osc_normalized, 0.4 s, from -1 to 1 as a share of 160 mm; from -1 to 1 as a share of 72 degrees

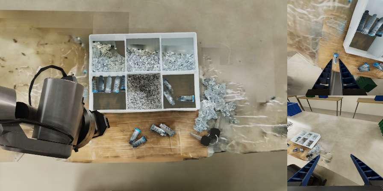R 241 -413 239, 75 31 -59, 39 -92 0, 101. L 231 129 25, 0 -1 -100, 32 -95 0, 20. Camera 190 -2 893, 15 0 -99, 2 -100 0

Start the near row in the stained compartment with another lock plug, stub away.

[0.000, 0.000, 0.000, 0.000, 0.000, 0.000, -1.00, 0.002, -0.002, -0.048, 0.002, 0.000, 0.002, 0.89]
